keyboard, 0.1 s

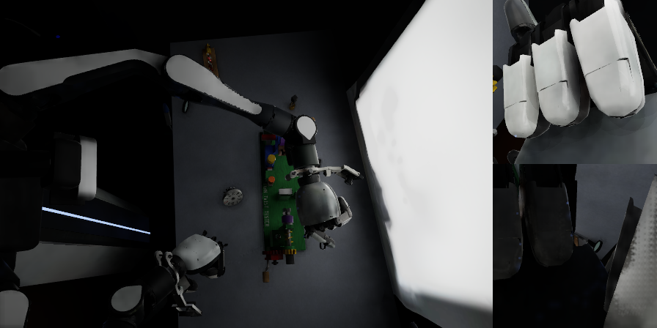R -106 764 -53, -12 98 -17, -62 -21 -76, 49, tips 31 109 71, 35 34 77, 22 72 5, 35 72 -11, 50 70 -24. L 209 714 72, 8 94 -33, -5 -33 -94, 92, tips 28 -133 75, 33 -13 79, 19 -71 12, 34 -70 -2, 41 -78 -26. Camera 866, 0 96 29, 100 0 0

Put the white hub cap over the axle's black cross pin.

R> f13 w22 i3 q1 l1 x3 L> z2
